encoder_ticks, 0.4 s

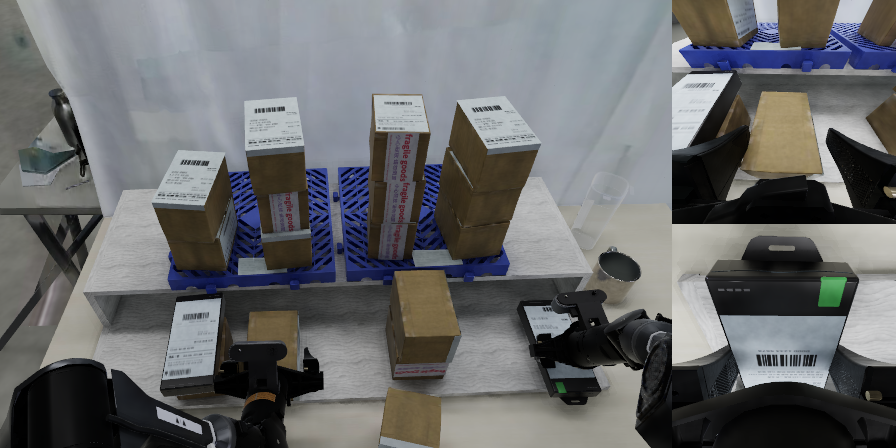R joints -43 94 -39 35 21 -59, 306 -408 61, 43 1 -90, -2 100 0, 75. L joints -67 101 -33 -84 -54 31, 280 93 107, 87 1 -50, 1 -100 1, 98. Camera -131 0 828, 71 -1 -71, -2 -100 0
1559,3114,1602,2450,2288,1373,75,1285,3196,1671,1087,1436,2401,98

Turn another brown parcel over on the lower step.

1584,3175,1576,2490,2254,1344,60,1299,3258,1687,1152,1426,2311,100
